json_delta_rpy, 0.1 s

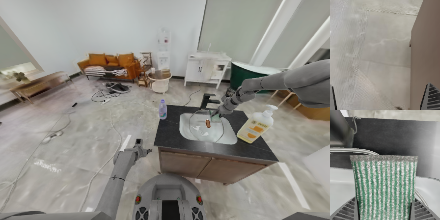R 657 -425 29, 33 8 -94, -2 -100 -9, 69. L 447 211 -182, 51 -3 -86, -1 -100 3, 119. Base. Camera 52 26 640, 75 0 -66, 0 -100 0

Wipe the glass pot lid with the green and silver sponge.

{"right": {"position": {"x": 0.1, "y": 1.1, "z": -0.3}, "rotation": {"roll": 0.1, "pitch": 0.0, "yaw": 0.0}, "grip": 0.55}}
